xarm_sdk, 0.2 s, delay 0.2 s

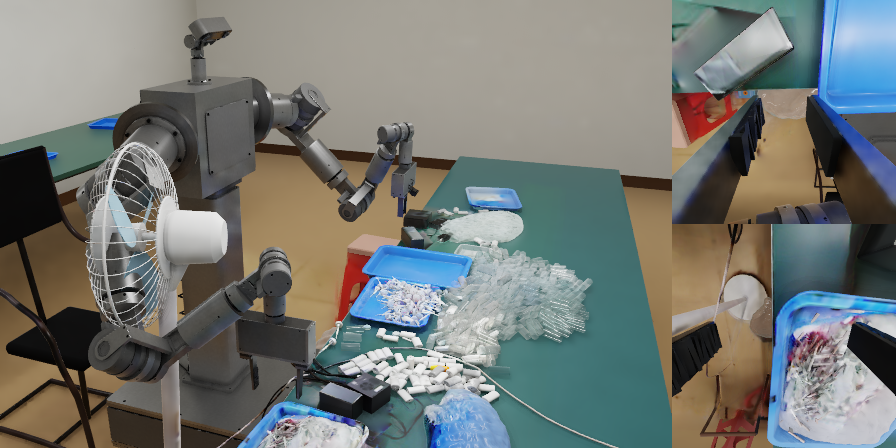R 407 -532 83, 0 -1 -100, 100 3 0, 96. L 412 526 147, -3 3 -100, -3 -100 -3, 30. Camera 936 -1617 900, -32 88 -34, 94 34 0
right.set_servo_cartesian([406.7, -532.0, 83.5, -179.7, 0.5, 91.5])
right.set_gripper_position(848)
left.set_servo_cartesian([411.9, 526.5, 146.7, -178.3, 1.7, -1.5])
left.set_gripper_position(270)

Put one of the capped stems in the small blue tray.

left.set_servo_cartesian([454.5, 388.6, 134.9, -183.2, 1.1, -22.1])
left.set_gripper_position(259)
